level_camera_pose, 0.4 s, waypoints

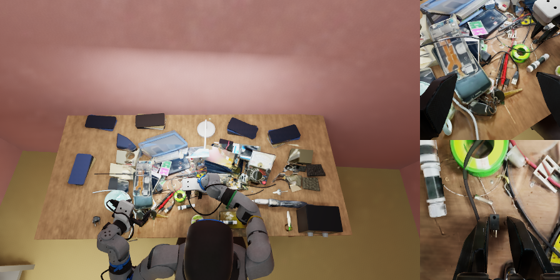R -47 1079 260, -39 92 -3, -6 0 100, 19. L -248 924 165, 37 60 71, 90 -4 -43, 82. Camera 1092, 1 90 43, 100 -1 0
R488770315461592497494500600019 L438731291537560571590496457082

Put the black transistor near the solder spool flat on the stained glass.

R489771315462592497493501600000
